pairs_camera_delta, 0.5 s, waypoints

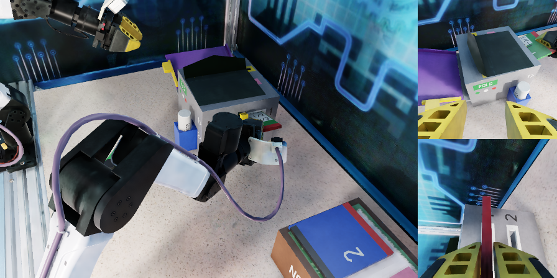R 116 -23 817, 57 -40 72, 6 89 45, 8. L -174 -237 842, 89 31 33, 4 67 -74, 33. Camera 658, 3 -74 -67

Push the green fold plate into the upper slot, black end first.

R: position x=-3 y=-1 z=+6 rotation rx=+0.7 ry=-0.4 rz=+0.2 grip=-8 | L: position x=+0 y=+0 z=+0 rotation rx=+0.0 ry=+0.1 rz=+0.0 grip=+1
